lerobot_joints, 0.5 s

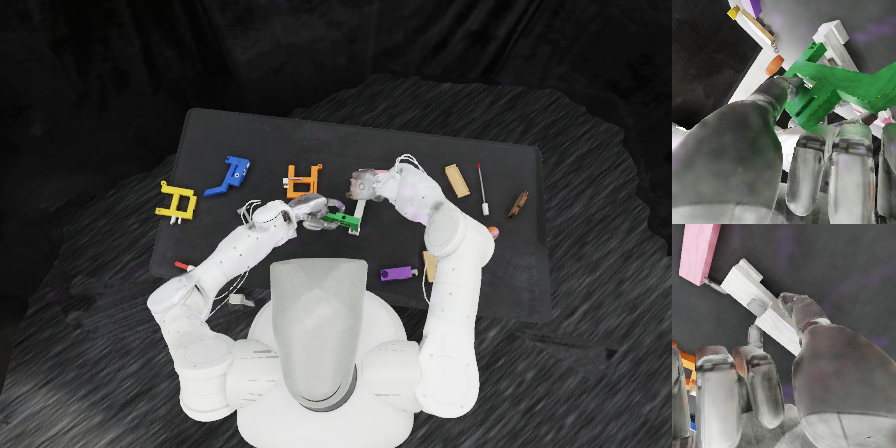R joints 89 -14 -53 54 -117 -32 20, 536 -102 31, 33 -8 -94, -25 -97 0, 33, tips -46 -75 199, -45 -117 200, -24 -78 98, -3 -82 92, 18 -87 80. L joints 39 -37 26 83 -93 7 8, 432 -22 85, -18 -75 -64, 97 -23 -1, 18, tips -42 80 194, -43 106 195, -25 75 101, -5 78 96, 15 80 86. Camera 42 -27 1288, 30 1 -96, 2 -100 -1
{"right_j1.pos": 88.7, "right_j2.pos": -13.8, "right_j3.pos": -52.6, "right_j4.pos": 53.5, "right_j5.pos": -117.4, "right_j6.pos": -32.2, "right_j7.pos": 19.6, "right_grip.pos": 34, "right_thumb_x.pos": -46.0, "right_thumb_y.pos": -75.3, "right_thumb_z.pos": 198.9, "right_index_x.pos": -44.5, "right_index_y.pos": -117.0, "right_index_z.pos": 199.7, "right_middle_x.pos": -23.6, "right_middle_y.pos": -78.0, "right_middle_z.pos": 98.2, "right_ring_x.pos": -2.7, "right_ring_y.pos": -81.6, "right_ring_z.pos": 91.8, "right_little_x.pos": 17.5, "right_little_y.pos": -86.7, "right_little_z.pos": 80.2, "left_j1.pos": 38.9, "left_j2.pos": -36.5, "left_j3.pos": 25.6, "left_j4.pos": 83.3, "left_j5.pos": -92.8, "left_j6.pos": 6.8, "left_j7.pos": 7.9, "left_grip.pos": 19, "left_thumb_x.pos": -42.2, "left_thumb_y.pos": 79.7, "left_thumb_z.pos": 194.5, "left_index_x.pos": -42.9, "left_index_y.pos": 105.9, "left_index_z.pos": 195.1, "left_middle_x.pos": -25.4, "left_middle_y.pos": 74.9, "left_middle_z.pos": 100.5, "left_ring_x.pos": -5.2, "left_ring_y.pos": 77.6, "left_ring_z.pos": 96.0, "left_little_x.pos": 15.2, "left_little_y.pos": 80.5, "left_little_z.pos": 85.7}

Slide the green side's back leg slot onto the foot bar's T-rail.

{"right_j1.pos": 89.1, "right_j2.pos": -12.7, "right_j3.pos": -55.0, "right_j4.pos": 53.4, "right_j5.pos": -115.6, "right_j6.pos": -33.2, "right_j7.pos": 19.0, "right_grip.pos": 0, "right_thumb_x.pos": -43.2, "right_thumb_y.pos": -80.0, "right_thumb_z.pos": 197.1, "right_index_x.pos": -42.2, "right_index_y.pos": -110.2, "right_index_z.pos": 197.7, "right_middle_x.pos": -23.6, "right_middle_y.pos": -78.0, "right_middle_z.pos": 98.2, "right_ring_x.pos": -2.7, "right_ring_y.pos": -81.7, "right_ring_z.pos": 91.8, "right_little_x.pos": 17.5, "right_little_y.pos": -86.7, "right_little_z.pos": 80.2, "left_j1.pos": 38.9, "left_j2.pos": -36.5, "left_j3.pos": 25.6, "left_j4.pos": 83.3, "left_j5.pos": -92.8, "left_j6.pos": 6.8, "left_j7.pos": 7.9, "left_grip.pos": 0, "left_thumb_x.pos": -42.3, "left_thumb_y.pos": 79.4, "left_thumb_z.pos": 194.6, "left_index_x.pos": -42.9, "left_index_y.pos": 105.9, "left_index_z.pos": 195.1, "left_middle_x.pos": -25.4, "left_middle_y.pos": 74.9, "left_middle_z.pos": 100.5, "left_ring_x.pos": -5.2, "left_ring_y.pos": 77.6, "left_ring_z.pos": 96.0, "left_little_x.pos": 15.2, "left_little_y.pos": 80.5, "left_little_z.pos": 85.7}
